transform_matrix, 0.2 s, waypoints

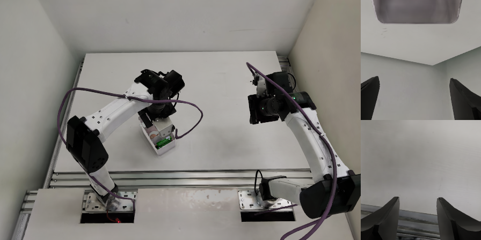R 253 -263 202, 48 9 -87, 17 -99 -1, 38. L 313 147 217, 29 22 -93, -56 83 2, 69. Camera -175 21 939, 50 0 -86, -1 -100 -1
right matrix: 0.861 0.167 0.481 0.253 0.139 -0.986 0.093 -0.263 0.490 -0.013 -0.872 0.202; gripper: 0.038
left matrix: -0.777 -0.557 0.292 0.313 -0.512 0.830 0.221 0.147 -0.366 0.022 -0.930 0.217; gripper: 0.069

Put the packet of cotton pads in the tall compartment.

done
